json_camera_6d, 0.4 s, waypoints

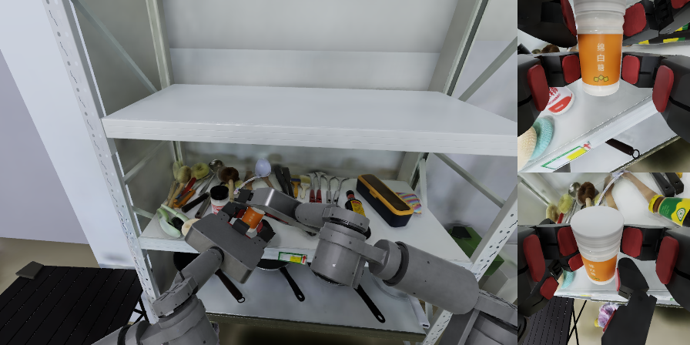R 1 115 825, -32 9 94, 85 46 25, 29. L -18 154 827, 28 -11 96, 80 58 -17, 37. Base. Camera 623, 1 -87 -50
{"right": {"position": [0.001, 0.115, 0.825], "rotation": [0.408, -0.885, 0.222, 0.854, 0.456, 0.251], "gripper": 0.029}, "left": {"position": [-0.018, 0.154, 0.827], "rotation": [0.536, -0.808, -0.246, 0.798, 0.580, -0.166], "gripper": 0.037}, "base": [0.000, 0.000, 0.000]}

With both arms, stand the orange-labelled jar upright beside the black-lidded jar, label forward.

{"right": {"position": [-0.005, 0.123, 0.832], "rotation": [0.186, -0.972, 0.143, 0.944, 0.217, 0.250], "gripper": 0.019}, "left": {"position": [-0.014, 0.166, 0.838], "rotation": [0.317, -0.890, -0.328, 0.912, 0.381, -0.152], "gripper": 0.027}, "base": [0.000, 0.000, 0.000]}
